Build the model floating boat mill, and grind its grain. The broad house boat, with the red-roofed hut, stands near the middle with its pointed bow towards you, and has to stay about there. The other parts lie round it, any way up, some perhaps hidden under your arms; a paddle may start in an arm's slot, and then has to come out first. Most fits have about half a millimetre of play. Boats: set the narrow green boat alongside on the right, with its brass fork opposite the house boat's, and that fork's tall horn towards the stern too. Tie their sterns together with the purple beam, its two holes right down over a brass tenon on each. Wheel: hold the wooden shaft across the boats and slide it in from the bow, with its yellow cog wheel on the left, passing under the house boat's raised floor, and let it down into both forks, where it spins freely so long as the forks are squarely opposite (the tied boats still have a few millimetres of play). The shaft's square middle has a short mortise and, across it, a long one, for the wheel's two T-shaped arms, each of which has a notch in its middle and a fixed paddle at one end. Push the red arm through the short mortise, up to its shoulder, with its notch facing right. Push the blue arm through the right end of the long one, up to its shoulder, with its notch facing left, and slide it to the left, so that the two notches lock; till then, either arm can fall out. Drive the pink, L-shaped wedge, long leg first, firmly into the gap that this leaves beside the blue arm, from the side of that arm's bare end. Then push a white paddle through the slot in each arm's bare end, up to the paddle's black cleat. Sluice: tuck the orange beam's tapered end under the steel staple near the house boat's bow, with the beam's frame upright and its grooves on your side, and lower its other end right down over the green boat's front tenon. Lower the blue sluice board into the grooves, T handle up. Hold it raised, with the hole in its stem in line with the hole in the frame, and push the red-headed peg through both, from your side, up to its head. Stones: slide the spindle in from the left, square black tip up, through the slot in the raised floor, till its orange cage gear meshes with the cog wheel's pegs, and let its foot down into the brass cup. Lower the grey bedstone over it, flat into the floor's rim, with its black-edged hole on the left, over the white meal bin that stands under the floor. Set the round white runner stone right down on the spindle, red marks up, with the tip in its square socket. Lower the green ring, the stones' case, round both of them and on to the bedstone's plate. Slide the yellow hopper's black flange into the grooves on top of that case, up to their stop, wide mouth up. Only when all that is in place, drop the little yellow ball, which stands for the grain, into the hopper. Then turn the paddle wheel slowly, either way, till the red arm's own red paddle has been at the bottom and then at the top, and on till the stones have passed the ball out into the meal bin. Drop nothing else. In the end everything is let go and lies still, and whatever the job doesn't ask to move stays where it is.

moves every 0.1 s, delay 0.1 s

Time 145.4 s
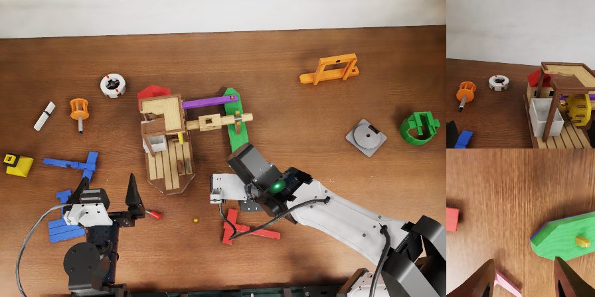C568 R518712308485595529499471596041 L445679306496508600599491504095

R497489482491508502500
R501489477489509500500
R498490481491508501500
R498488482491509501500
R501488480490509499500
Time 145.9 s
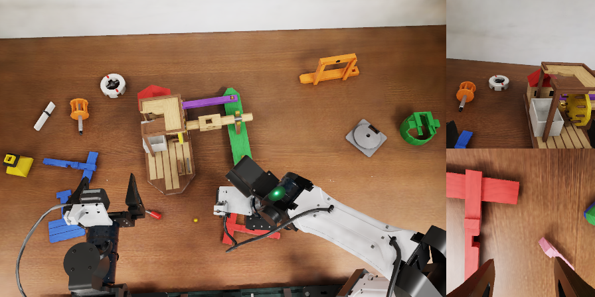C568 R522712297493599515508485599041 L445679306496508600599491504095

R500488481491508499500
R497490486493508500500
R497492489495507500500
R497494490495506500500
R496495493496505501500
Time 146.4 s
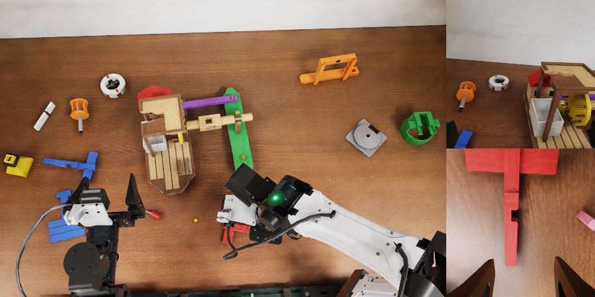C568 R526710288501600505515495599041 L445679306496508600599491504095

R494498497498503502500
R493501500499502502500
R495504499
R497507498498501501500
R497510498
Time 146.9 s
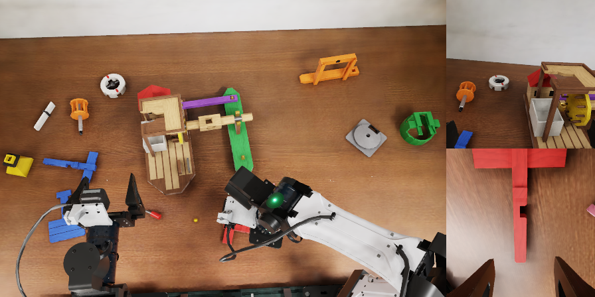C568 R526710286501600503519497598041 L445679306496508600599491504095

R498510497
R498508498
R498507498
R497505499
R498505498
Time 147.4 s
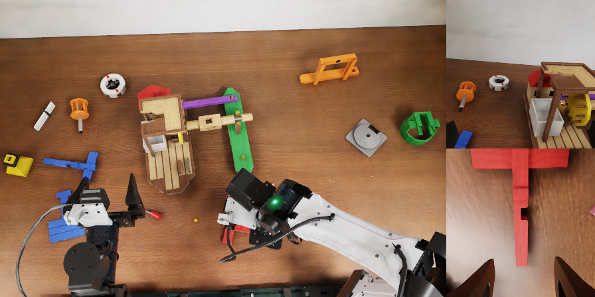C568 R526712286501600503520497598041 L445679306496508600599491504095

R498505498
R498505498
R498505499
R498505499
R498505499
R499505499
R499505499
R499505499
R499505499
R499505499
R499504499
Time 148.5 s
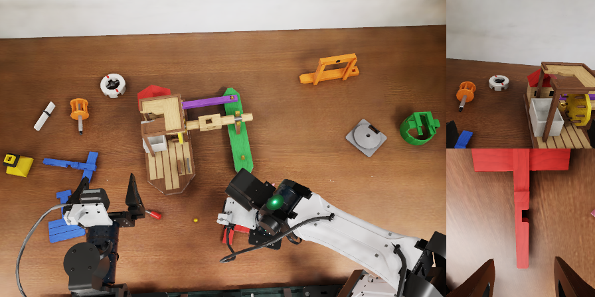C568 R526712286500600502520498598041 L445679306496508600599491504095

R500503499
hold
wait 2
R499509500
R498516500
R500514499
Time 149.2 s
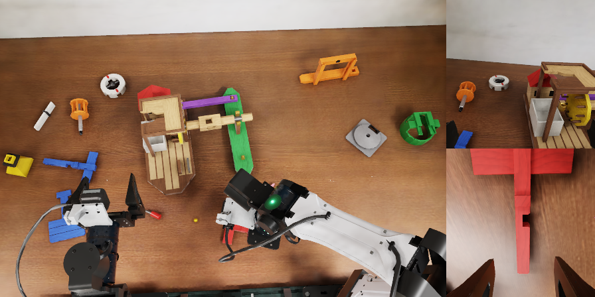C568 R525715286500600502520498598041 L445679306496508600599491504095

R501513498
R499512500
R499513499499500499500
R500511499
R500509499
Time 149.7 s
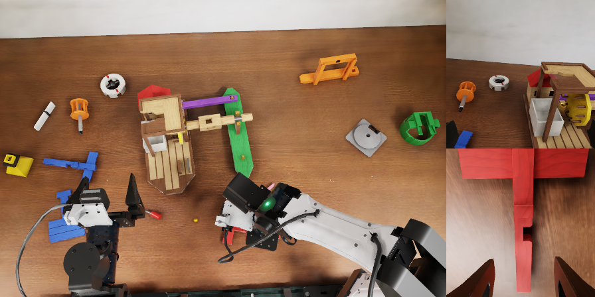C568 R525721286501600501520499598041 L445679306496508600599491504095

R500508499
R501509499
R500509499
R501507499
R501504499
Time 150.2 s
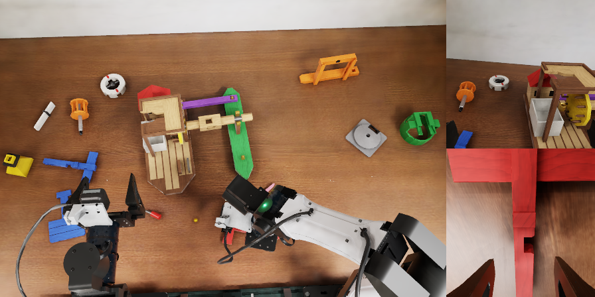C568 R525724286501600501520499598041 L445679306496508600599491504095

hold
hold
hold
R500503501
R500506501500501500500
R501505501
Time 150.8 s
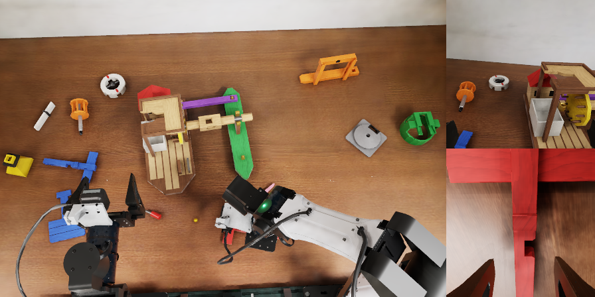C568 R525725286500600501520499598041 L445679306496508600599491504095

R502503500
R501500501500501500460
R501500501500501500460
R501500501500501500484
R501500501500501500487
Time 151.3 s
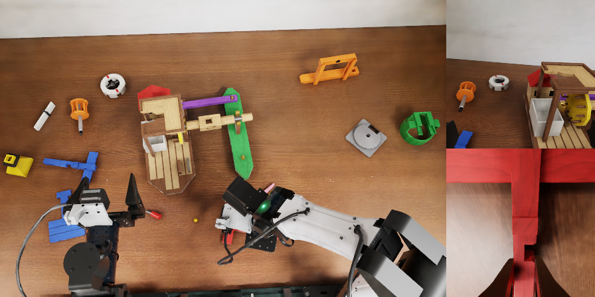C568 R525726285501600500520499598014 L445679306496508600599491504095

R500500501500501500487
R500500501500501500487
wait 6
R500489500 L511489500496507499460
R499479500 L523479500491514498460
R497468502 L533467501489519497463
R491460508503500505490 L538460501490522497481
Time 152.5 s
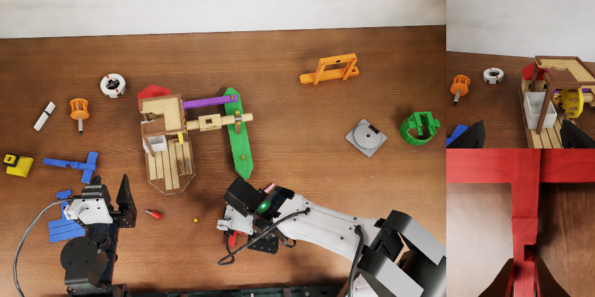C568 R528724283506600496521502598014 L449675306504518598599489498046

R485454516507499510490 L540461501490524496492
R484455517508499512490 L540462501490524495500
R483454521510496516490 L541462502490525494500
R483453525511495520490 L542462502491525494500
R484450527514492521490 L542462502491525493500
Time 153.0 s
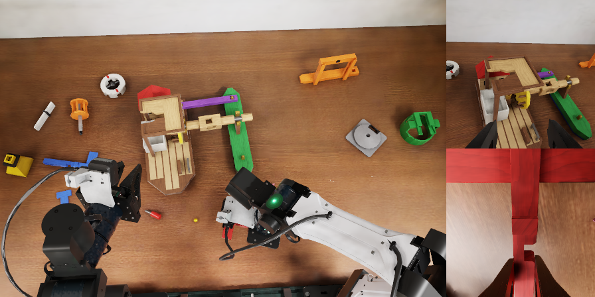C568 R525712287495600502521499598014 L461663307529533590595481476037

R485447527516491522490 L541463502490525493500
R485444527518489522490 L540463503490524492500
R488442526519489521490 L539463503490524491500
R490441524521489519490 L539463503491523490500
R493439522522489518490 L538462503491523489500
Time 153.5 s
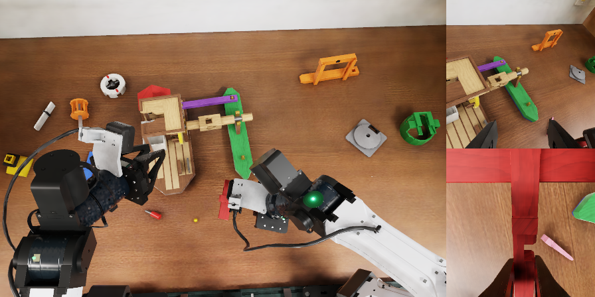C568 R521697296470594518517486598014 L474651310555545570583465457037

R496438519523489517490 L537466503491522489500
R498437518524490516490 L535469504491520489500
R497451512518492511490 L526479501494515491500
R496452515518493510490 L524484501498511493500
R495450520519494510490 L526490502498508494500
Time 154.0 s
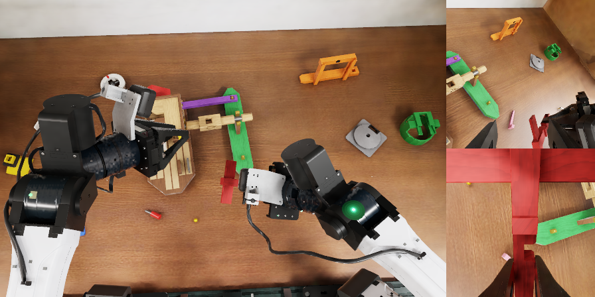C568 R521682303452581535513467594014 L486643314573546550568450447037

R496454518517495509490 L522493504498506495500
R494453521517497508490 L513494502498503496500
R491454525516498508490 L506493500500502498500
R490454529516500508490 L504491499501502498500
R494465521511499505490 L504491499502502498500
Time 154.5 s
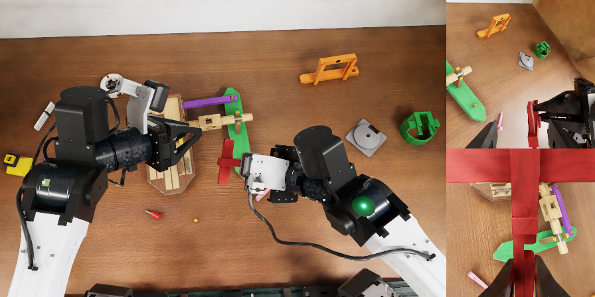C568 R517669313443567548516452586014 L491643315577545545564446446037

R496471518509500504490 L504492499501502498500
R496470518510500504490 L504493499
R495469519510500504490 L504493499501502499500
R496470516509500504490 L504493499501502499500
R497472514509500503490 L504493499502502499500
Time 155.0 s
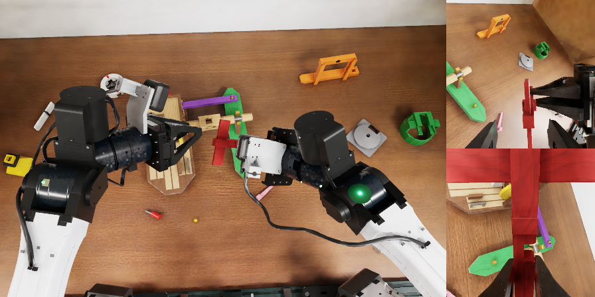C568 R516665319442563552518448583014 L491643315577545545564446446037

R498473512508500503490 L504493499501502499500
R498474512508500503490 L504493499
R499474512508500503490 L504493499501502499500
R499474511508500503490 L504494499
R499474510508500503490 L504494499
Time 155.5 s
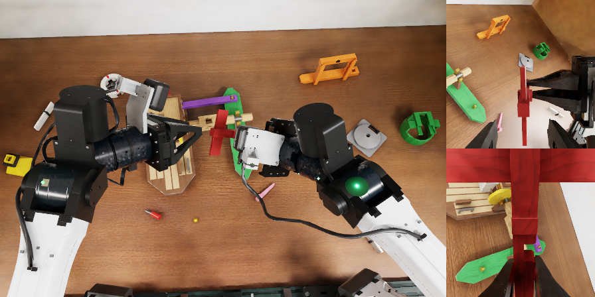C568 R514662322441559555520445581014 L491642315577545545564446445037

R499476508507500502490 L504494499
R500478506506499502490 L504494499
R500479505506499502490 L504494499
R501479504506499502490 L504494499
R500479503506500502490 L503496499
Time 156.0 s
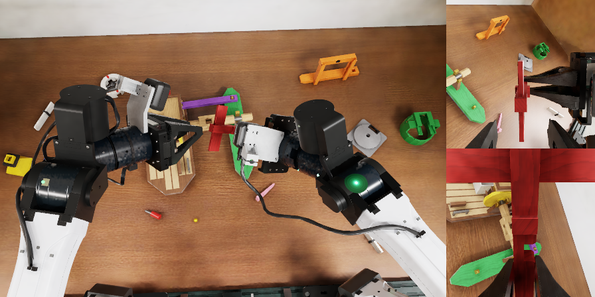C568 R514661324441558555520444580014 L491642315577545545564446445037

R500479503506500502490 L502497499
R500479504506500502490 L501499499
R501480504506500501490
R501480503506500501490
R500480503506500501490
R500480503506500501490
R501480504506500501490
R501480504506500502490
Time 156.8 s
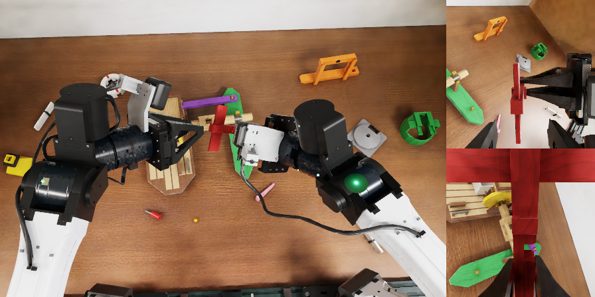C568 R514661324440558556520444580014 L492641315578544545563446444037

R501480504506500501490
R500480503506500501490
R501480503506500501490
R501480503506500501490
R501480503506500501490
R501480503505500501490
R501480503506500501490
R501484502505500501490
R502488502504500501490
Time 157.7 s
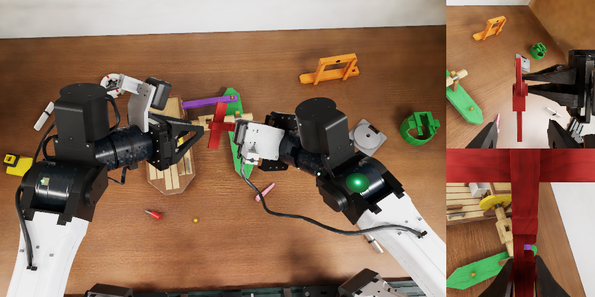C568 R514659324440557556520443579014 L492641315578544544562446444037

R502488502504500501490
R501488501503500501490
R501488501503500501490
R501491501
R501494501502500500490
R501496500
R501496500
R501496500
R501496500
R501496500
R501496501
R501496501
R501496501
R501497500
R501497500
R501497500
R501497500
R502497500
R502497500
R501497500
R501497500
R501497500
R501497500
R501497500
R502497500
R502497501
R501497500
R501497500
R501497500
R501497500
R501497500
R502493501
R502489501502501501490
R502489501
R502490501
R501490501
R501491501
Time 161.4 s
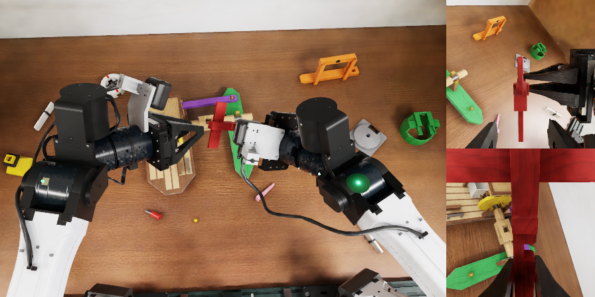C568 R514658325440556557520442579014 L492641315578544544562446444037

R501491501
R501492501
R501492500
R501492500
R501493500
R501494500
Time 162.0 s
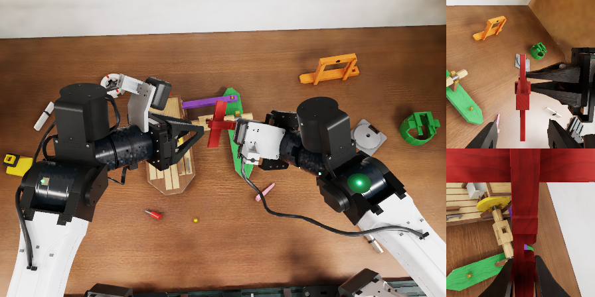C568 R514657325439555557520441578014 L492641315578544544562446444037

R501495500
R501495500
R501495500
R501495500
R501495500
R501496500
R501496500
R501498500
hold
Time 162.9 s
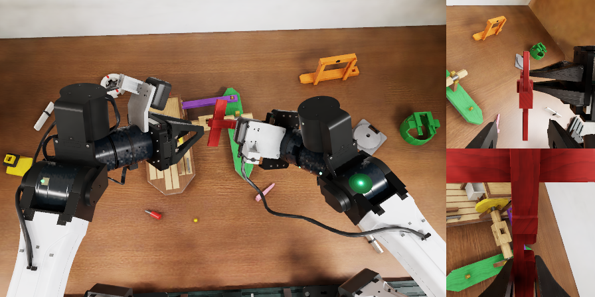C568 R514656325439554558521441578014 L492641315578544544562446444037

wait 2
L506503503
L512505505
L511506505
L510510505498499500500
L509512505
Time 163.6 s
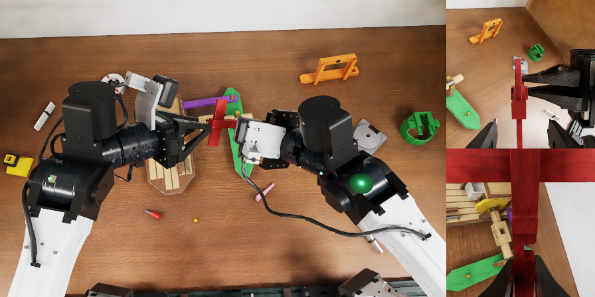C568 R514656325439554558521441578014 L495640316579542544561447442037

L510514505
L507516504496499500500
L506516504496499500500
L506516504497499500500
L508516503497499501500
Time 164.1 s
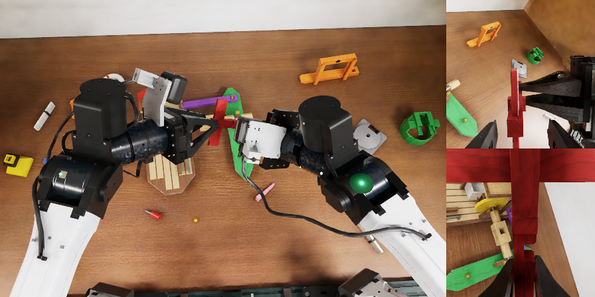C568 R514656325439554558521441578014 L498640318580541544561446441037

L508517503496499501500
L506516503496499501500
L503515503497499501500
L501514501497499501500
L501513500497499501500
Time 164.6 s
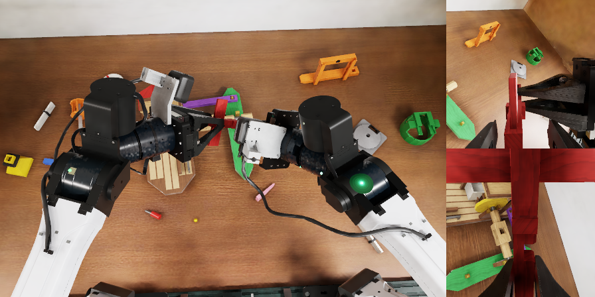C568 R514656325439554558521441578014 L500642319580541544561446442037

L501513500
L501513500
L501512500
L501513500
L501509500
L501508500
L501507500
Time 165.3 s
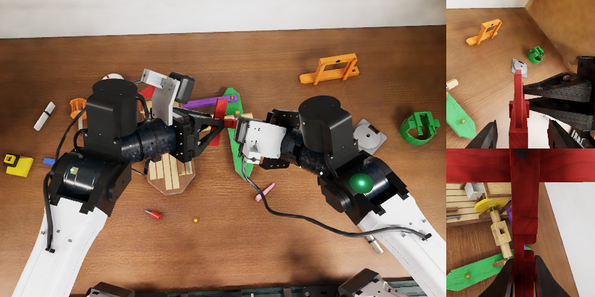C568 R514656325439554558521441578014 L500643319579542544561445443037

L501507500
L501507500
L501507500
L501507500
L500506500
L500504500
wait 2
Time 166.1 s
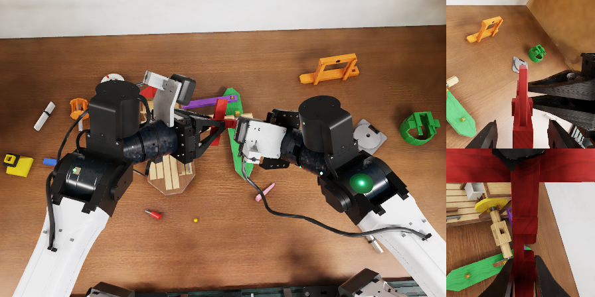C568 R514656325439554558521441578014 L500645319579543544561445444037

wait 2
L502500501
L504500503501500500500
L503500503
hold
L500500500500500500462
L500500500500500500462
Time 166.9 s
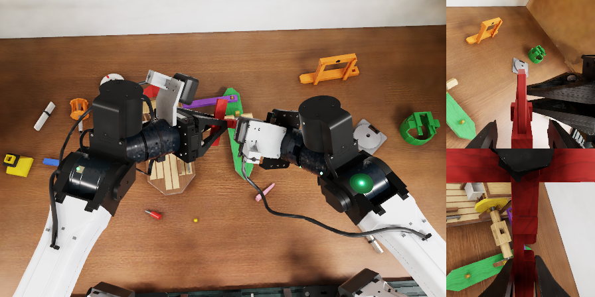C568 R514656325439554558521441578014 L501645320579543544561445443025

L500500500500500500487
L500500500500500500489
L500500500500500500489
L500500500500500500489
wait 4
R500500500501500500514
R500500500501499500514
R500500500500499500511
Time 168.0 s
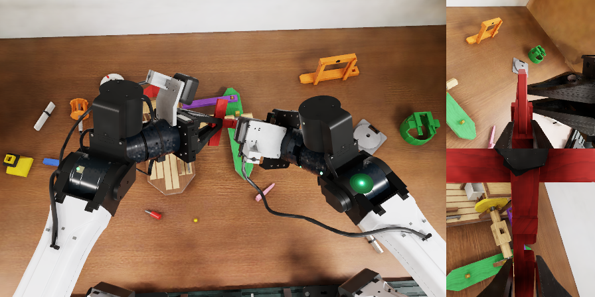C568 R514656325439554558521441578026 L501645320579543544561445443011

hold
hold
hold
R505497494
R511492489500500500500
R514486485
